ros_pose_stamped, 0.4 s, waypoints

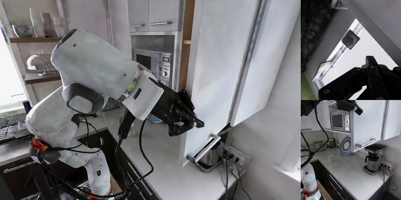R 163 -478 686, 73 -37 -57, 68 49 55, 0. Camera -135 -655 897, 56 72 -40, 79 -62 0
pose: {position: {x: 0.1631, y: -0.4777, z: 0.6863}, orientation: {x: 0.504, y: 0.731, z: 0.059, w: 0.457}}
gripper: {position: 0.0000}

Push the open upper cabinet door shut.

pose: {position: {x: 0.1606, y: -0.4567, z: 0.6863}, orientation: {x: 0.504, y: 0.731, z: 0.060, w: 0.457}}
